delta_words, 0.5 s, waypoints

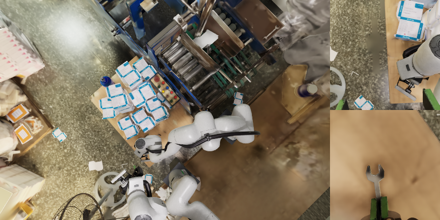R -141 1452 -195, 4 98 -20, -98 1 -19, 6. L -200 991 -274, -35 89 30, 70 3 72, 88. Camera 1466, 0 100 8, 100 0 0

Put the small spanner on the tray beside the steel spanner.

R left 3 up 60 away 14 close 6
